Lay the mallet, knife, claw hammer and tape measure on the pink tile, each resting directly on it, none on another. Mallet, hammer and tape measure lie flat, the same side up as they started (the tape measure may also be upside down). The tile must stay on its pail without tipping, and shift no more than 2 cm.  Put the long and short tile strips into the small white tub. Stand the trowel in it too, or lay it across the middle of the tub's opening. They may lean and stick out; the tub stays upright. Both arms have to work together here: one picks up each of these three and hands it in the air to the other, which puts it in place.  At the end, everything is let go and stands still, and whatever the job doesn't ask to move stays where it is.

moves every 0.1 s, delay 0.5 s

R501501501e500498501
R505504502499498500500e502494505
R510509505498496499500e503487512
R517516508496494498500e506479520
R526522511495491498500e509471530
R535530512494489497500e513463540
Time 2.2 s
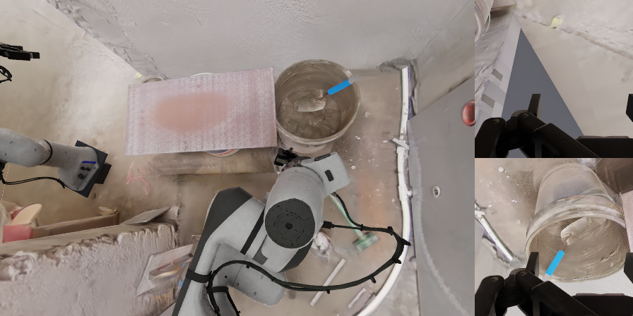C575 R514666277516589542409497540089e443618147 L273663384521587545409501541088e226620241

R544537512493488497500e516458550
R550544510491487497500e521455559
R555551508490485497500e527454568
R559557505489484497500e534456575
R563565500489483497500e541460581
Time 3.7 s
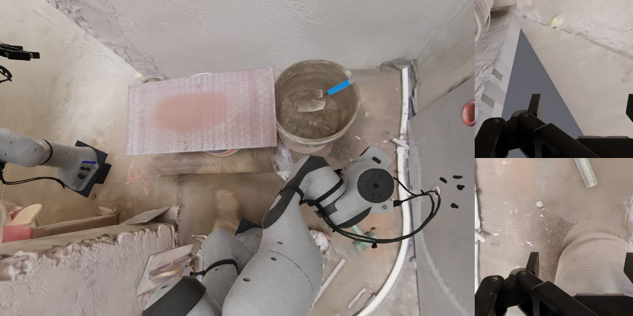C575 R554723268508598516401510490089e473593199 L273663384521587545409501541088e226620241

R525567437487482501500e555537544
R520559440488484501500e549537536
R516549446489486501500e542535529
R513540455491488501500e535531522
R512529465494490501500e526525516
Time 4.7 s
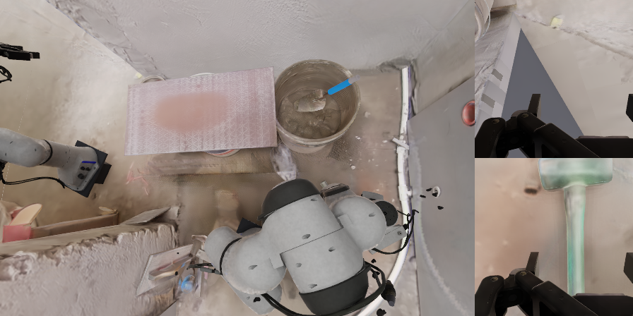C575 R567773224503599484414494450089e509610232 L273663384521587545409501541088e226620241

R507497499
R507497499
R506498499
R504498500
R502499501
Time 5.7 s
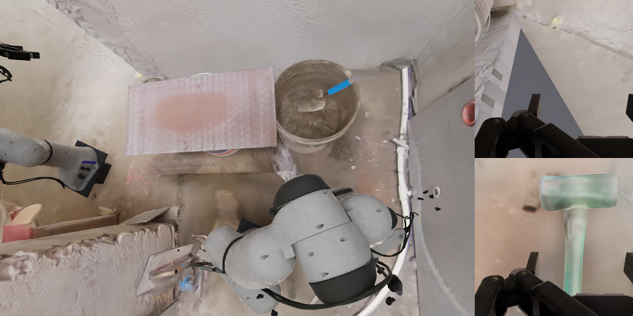C575 R570775220505598482416495446089e513614234 L273663384521587545409501541088e226620241

hold
R497513501500500500468
R495528503500500500468
R495535500500500500470
R497539496499500501480
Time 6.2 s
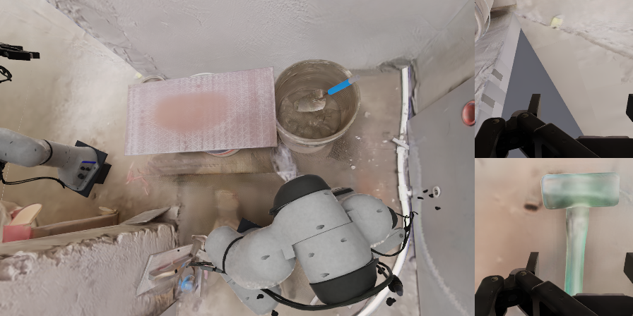C575 R570776221505598482416495446089e514615234 L273663384521587545409501541088e226620241

R501535494499501500490
R503530494
R504521496
R502514497
R502509498
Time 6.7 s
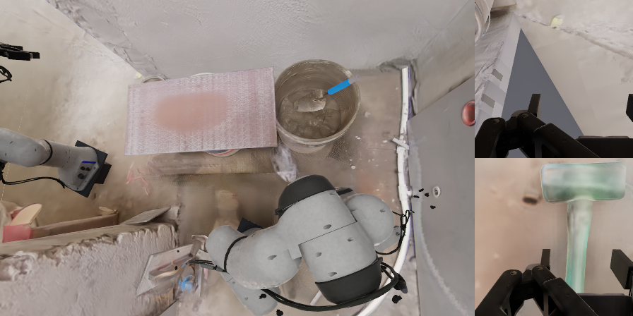C575 R568781222505599484417495445057e517617234 L273663384521587545409501541088e226620241

R501507499
R500506499499501500460
R500506498499501500460
R500506498499501500460
R500505499499501500460
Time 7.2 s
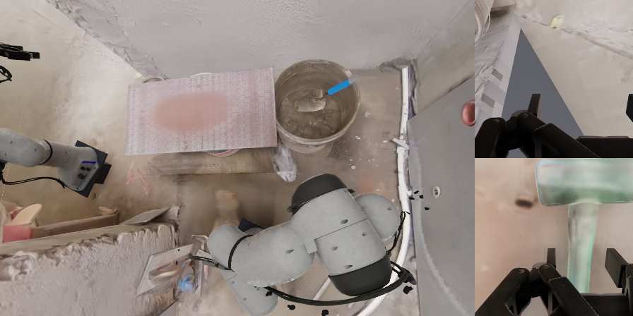C575 R569787221505598483417495445057e522623235 L273663384521587545409501541088e226620241

R500503499499501500466
R499499500499501500471
R499499500499501500471
R499499500499501500471
hold
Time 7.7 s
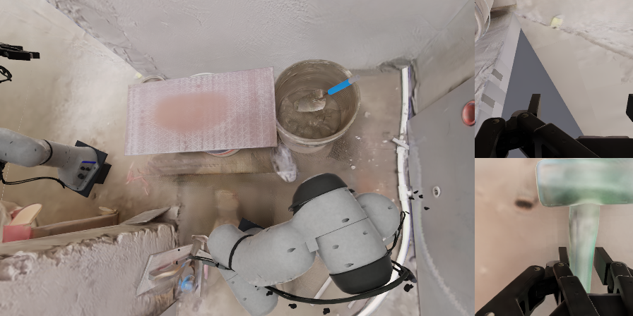C575 R569788220505598483417495445030e523624235 L273663384521587545409501541088e226620241

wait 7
R499485500
R499471500
R495455505500499501490
R489441511501497502490
R476428524503492504490
R465421533504487505490
R465437527504488505490
R460437529504487506490
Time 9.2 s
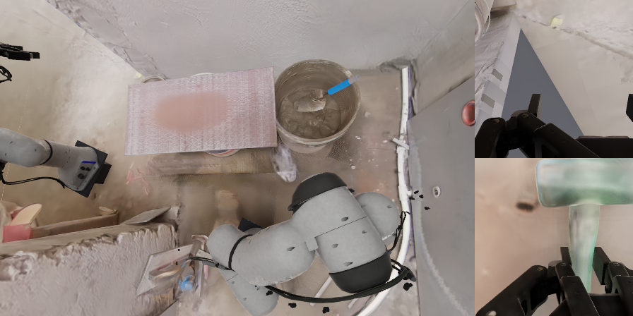C575 R571786220506598482417495444030e520621235 L273663384521587545409501541088e226620241

R457436529504486507490
R455431532504484507490
R462444526505489506490
R460442528506489506490
R458440528505488505490
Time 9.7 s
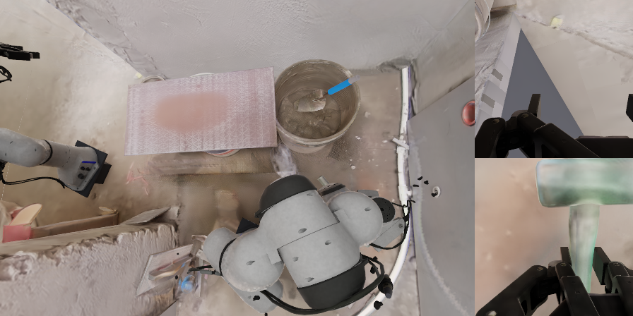C575 R566767230507599485424495435030e504607230 L273663384521587545409501541088e226620241

R455433532504486504490
R463446525504490503490
R461443525503489501490
R459441524502488500490
R455435527500486498490
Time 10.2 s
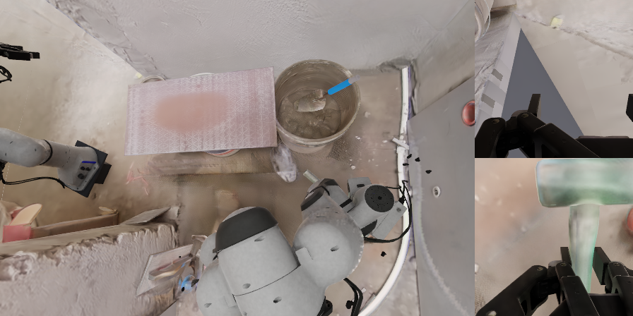C575 R557749240504599487438492422030e488596215 L273663384521587545409501541088e226620241

R452429530500485496490
R452427529500485495490
R453427527500485495490
R459434521500487495490
R464440517500489495490
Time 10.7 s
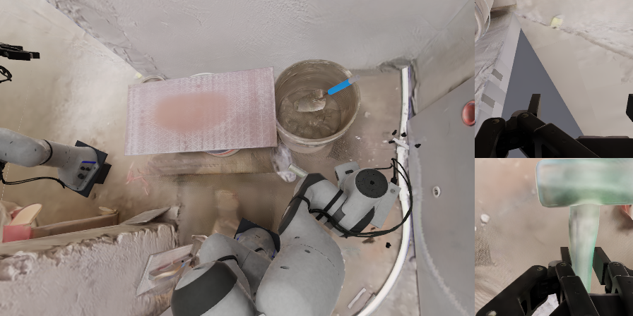C575 R547730252504599490452493413030e475593195 L273663384521587545409501541088e226620241

R472452512499492496490
R477461509499494498490
R484474504499497500490
R489483500
R492489498
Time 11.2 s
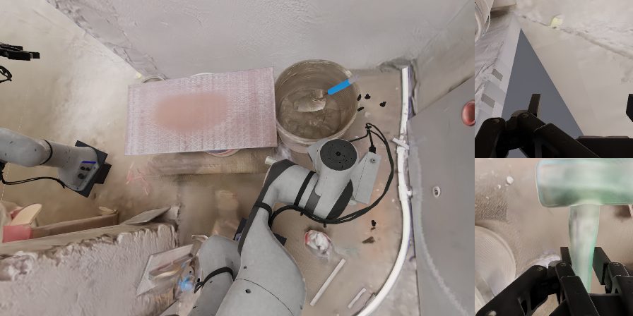C575 R532708265513599491469496405030e464595179 L273663384521587545409501541088e226620241

R492491497
R493491497
R493491498
R493491499
R495493499
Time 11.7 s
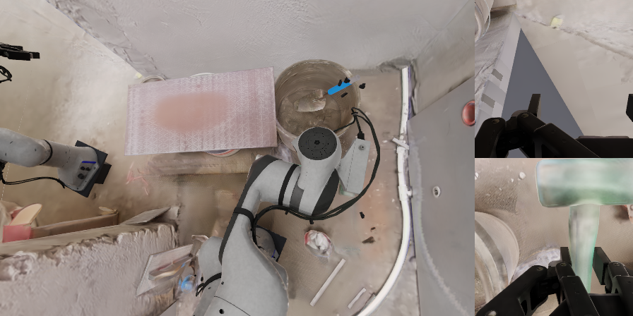C575 R529700267516598492475496403030e462597173 L273663384521587545409501541088e226620241

R497497499
hold
hold
R500502500
R500502500
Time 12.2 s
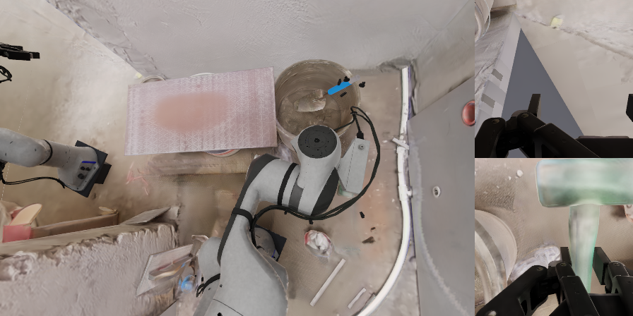C575 R527698267515598491475495403030e462598172 L273663384521587545409501541088e226620241

hold
hold
hold
hold
hold
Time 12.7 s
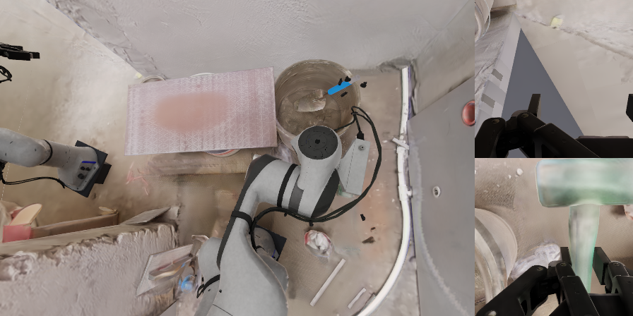C575 R527698267514599491474495403030e462598171 L273663384521587545409501541088e226620241

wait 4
R490497511
R479494521500499499490
R473491527
R469489532500499498490
R468487533
R471487530
R471486531499499499490
R471486531
R472487530
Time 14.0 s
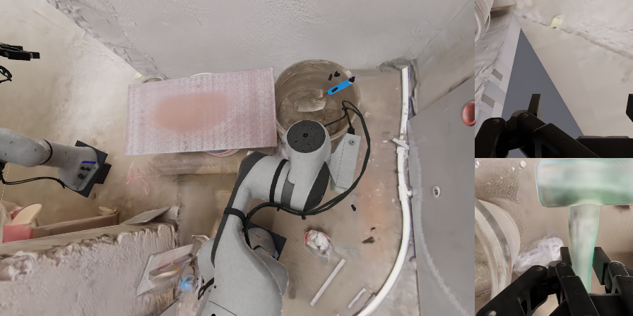C575 R519697273515599493475497403030e462597172 L273663384521587545409501541088e226620241

R470487531
R470487532498500499490
R471487531
R470488532498499499490
R469488533
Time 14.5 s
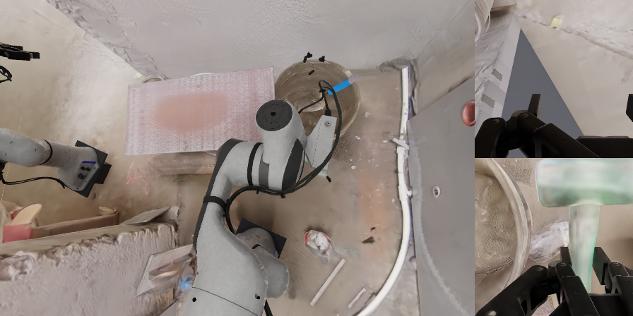C575 R507693284517598494477498403030e463596177 L273663384521587545409501541088e226620241

R471489532
R470491533498499499490
R469493534498498499490
R470495533498498500490
R468497534497497500490
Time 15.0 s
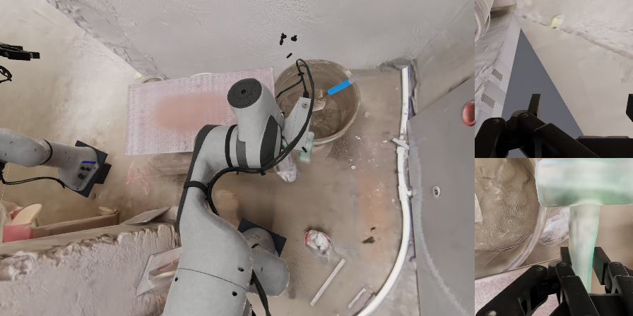C575 R495690295518598494478499402030e464594184 L273663384521587545409501541088e226620241

R468498534497497500490
R470499533497497500490
R469500534498497500490
R468501535498496501490
R469501533498496501490
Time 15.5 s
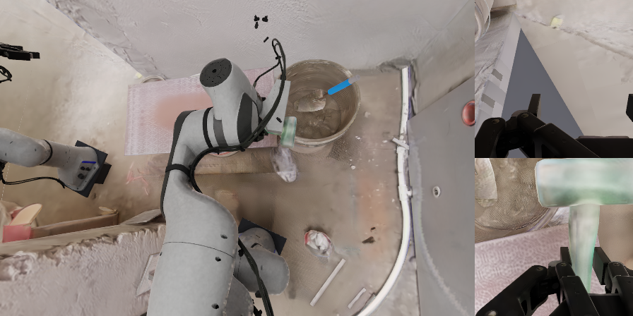C575 R482688307519598495481499402030e464592193 L273663384521587545409501541088e226620241

R468502534497496501490
R468502535497496500490
R469502534497497500490
R469502535498497500490
R469502536498496500490
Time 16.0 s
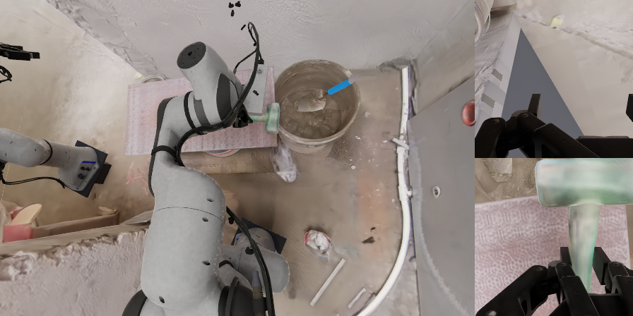C575 R470688318519598496487498401030e464592205 L273663384521587545409501541088e226620241

R471502535498496500490
R471502536497496499490
R471502537497496498490
R473502536498496498490
R473505537498495498490
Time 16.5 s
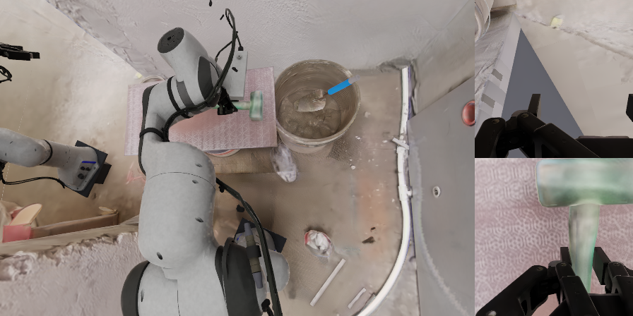C575 R456690329518598496492497400030e463594217 L273663384521587545409501541088e226620241

R475506537499495497490
R478507535499496497490
R486505528499497497490
R495510520499498497490
R502514513499499497490
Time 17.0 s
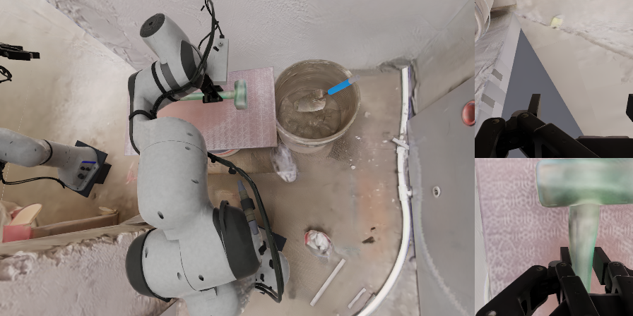C575 R443691340516599495498496400030e462597230 L273663384521587545409501541088e226620241

R506516509499500496490
R506515507500500496490
R506513508501499497490
R505511508502499497490
R505508509502499498490
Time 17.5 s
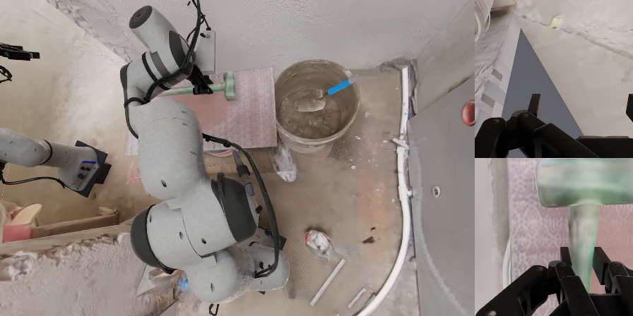C575 R435695348516599495502495400030e460601239 L273663384521587545409501541088e226620241

R505508509503499498490
R505509509503499498490
R505510508503499498490
R505509507503499498490
R506507506503499498490
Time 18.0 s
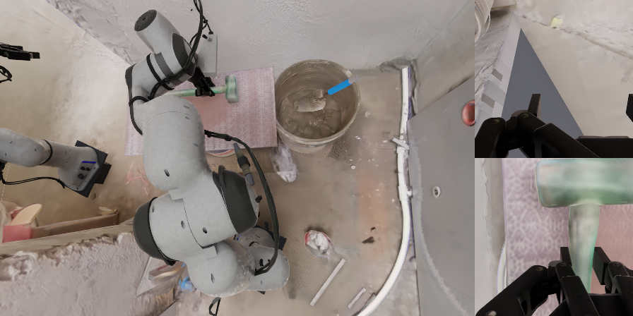C575 R435700347517598492501492400030e460603242 L273663384521587545409501541088e226620241

R506505506503499497490
R506505506503499497490
R506505506502499498490
R506504506502499498527
R505504505502499498527
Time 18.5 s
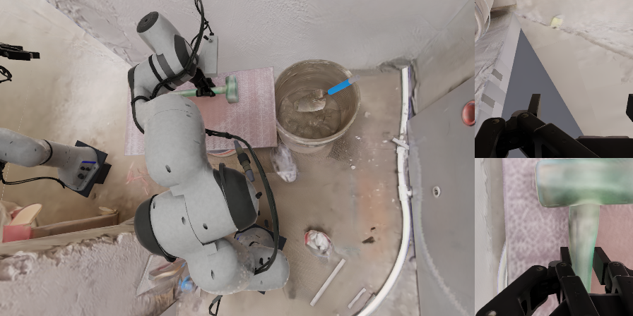C575 R435702348517598493501492400030e460603243 L273663384521587545409501541088e226620241

R505504503501499499527
R503504500500500499518
R502505499500500500509
R502504499
R501503499
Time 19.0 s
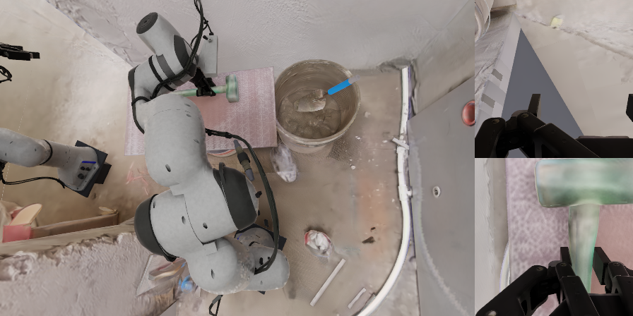C575 R436702350519598495502494400038e460603243 L273663384521587545409501541088e226620241

hold
hold
hold
hold
hold
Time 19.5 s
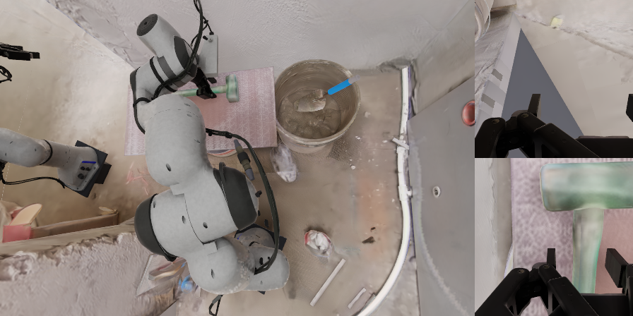C575 R436703350519598495502495400057e460603243 L273663384521587545409501541088e226620241

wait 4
R499478496
R499456494500501500500
R510455483500504501500
R520462470500506501500
R527476461499507502500
R532487454499507502500
R533492451499507502500
R531493453500507502500
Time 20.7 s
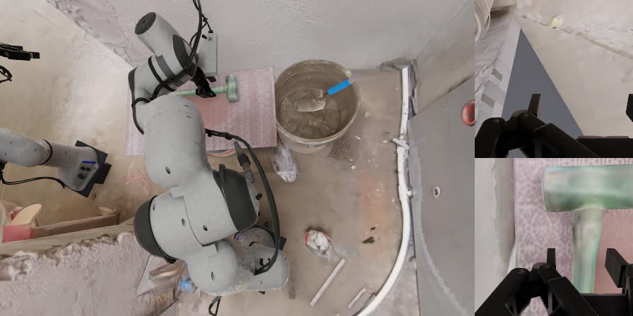C575 R437697350520598497502497400057e461602240 L273663384521587545409501541088e226620241

R531493454502507503500
R531493455502507504500
R530494456503507504500
R530495456503508504500
R530496457503508504500
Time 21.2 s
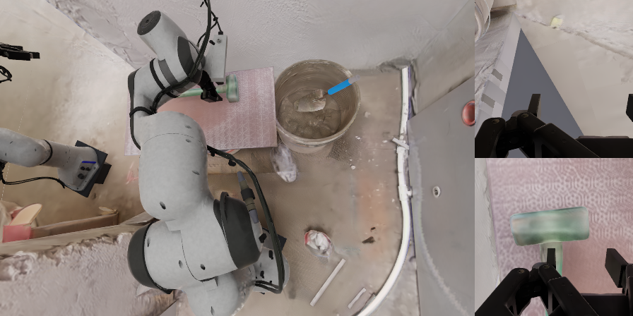C575 R448691339520598496493497400057e463596228 L273663384521587545409501541088e226620241

R529497458502509504500
R530500459502511504500
R530502460502513504500
R528504462502514504500
R528507462502516504493
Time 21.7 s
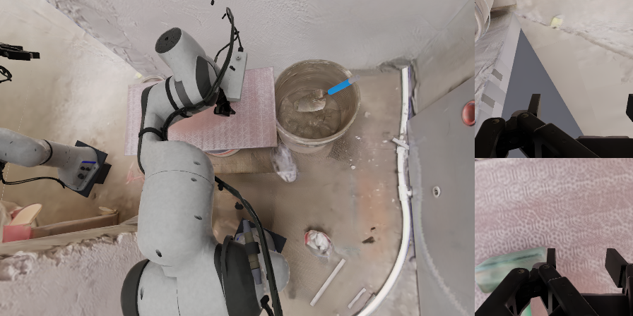C575 R461690325519598496483500401057e464593213 L273663384521587545409501541088e226620241

R528508463502518504493
R526509465502518504495
R526509466502519504500
R526510466502519505500
R524509469502518505500
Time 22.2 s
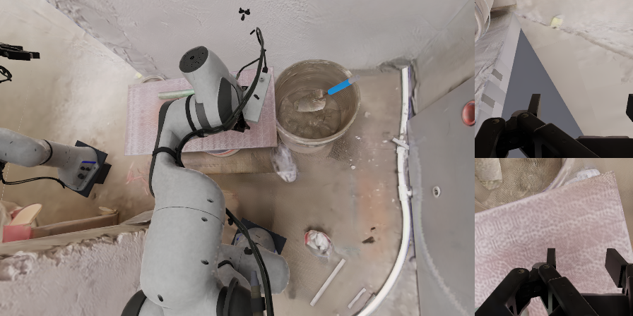C575 R474691312518598494468500405055e464592200 L273663384521587545409501541088e226620241

R525509468502519504493
R526509468502520504493
R524509470502519504500
R525509470502519504500
R526509470502519504500
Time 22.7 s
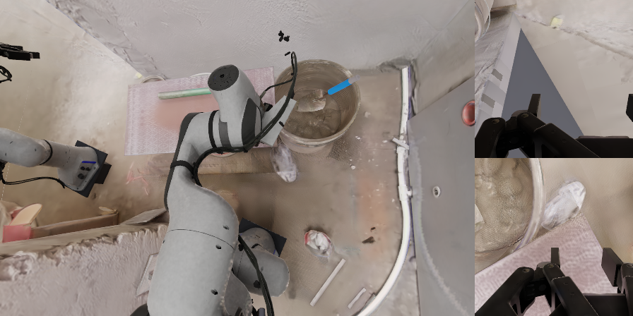C575 R486696299515598490447499415050e463592193 L273663384521587545409501541088e226620241

R525509471502518503500
R526509471502519503494
R527509470502519503494
R526509471502518502495
R528509470502518502500
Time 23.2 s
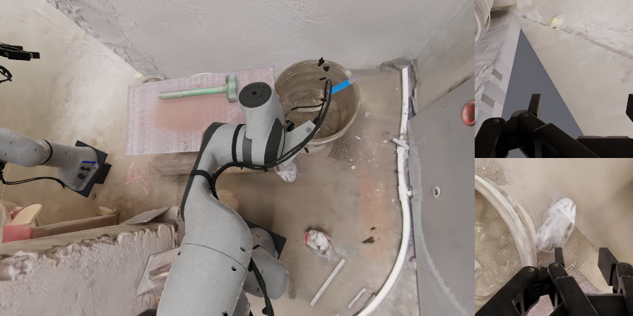C575 R498701288511598486429498430043e462593188 L273663384521587545409501541088e226620241

R528510469502518501500
R529510470502517501500
R529511468501516500495
R529512466501515500495
R528512467501514500500
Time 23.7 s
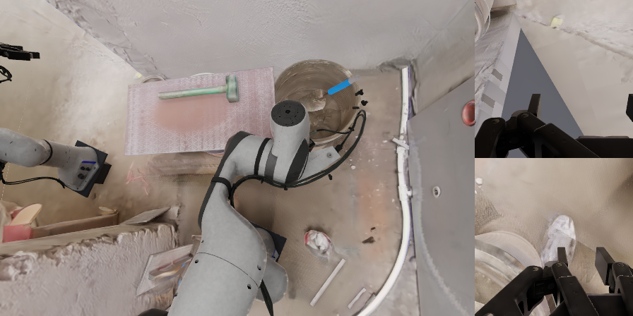C575 R509706276505599484414496448037e461594186 L273663384521587545409501541088e226620241

R527514465501513500500
R526515464501512499500
R524515465501511499500
R523516464500510499500
R523516464500509499500
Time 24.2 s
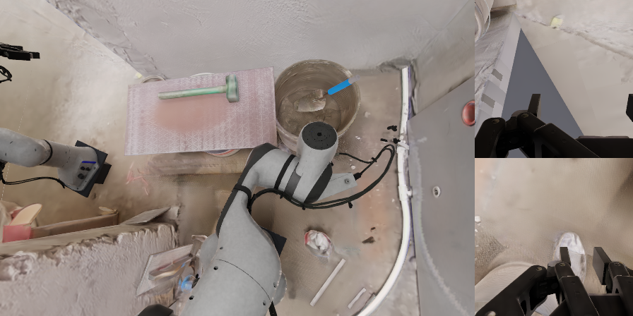C575 R520712264500599484406495467032e459594185 L273663384521587545409501541088e226620241

R523516464500509499500
R524518464500509499500
R525519463500509500500
R525519464500509500500
R526520463500509500500
